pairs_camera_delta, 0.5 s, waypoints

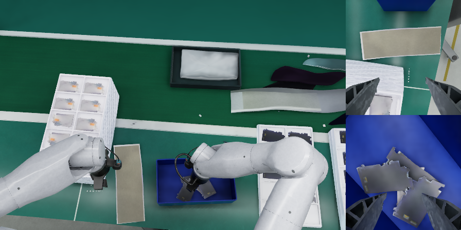R 97 266 1216, -6 47 88, 63 -66 40, 49. L -234 197 1049, 1 38 93, 4 93 -38, 67. Camera 1277, -1 -38 -93

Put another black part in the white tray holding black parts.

R: position x=-17 y=+2 z=-9 rotation rx=+5.6 ry=-18.0 rz=-37.9 grip=+21 | L: position x=+0 y=+0 z=+0 grip=+1
